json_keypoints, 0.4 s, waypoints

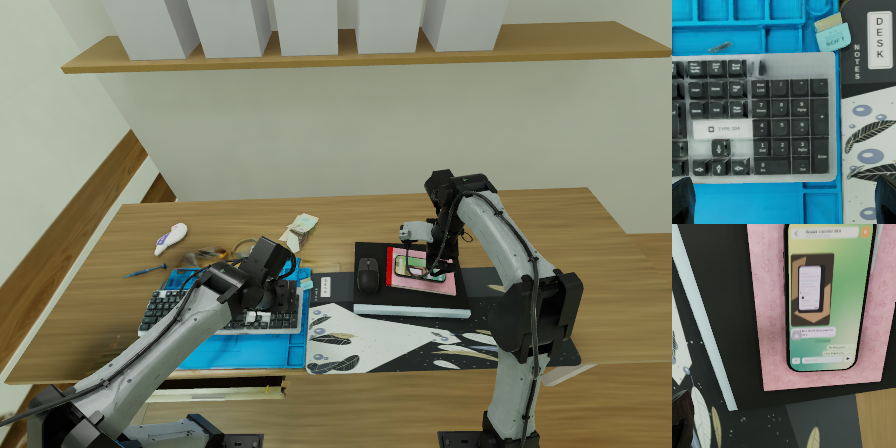R 392 -226 170, 6 2 -100, 98 -20 6, 97. L 286 176 166, 42 0 -91, -1 -100 -1, 83. Camera -51 12 806, 66 1 -75, -1 -100 -2
{"right": {"points": [384.1, -228.2, 289.9, 334.5, -214.7, 166.7, 449.0, -238.0, 173.7]}, "left": {"points": [235.3, 176.2, 275.0, 285.1, 124.6, 165.7, 286.1, 228.0, 166.3]}}

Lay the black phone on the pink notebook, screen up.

{"right": {"points": [376.1, -230.4, 308.3, 332.6, -216.7, 182.5, 447.7, -240.2, 195.7]}, "left": {"points": [235.5, 176.0, 275.2, 285.2, 124.0, 165.9, 286.3, 228.3, 166.5]}}
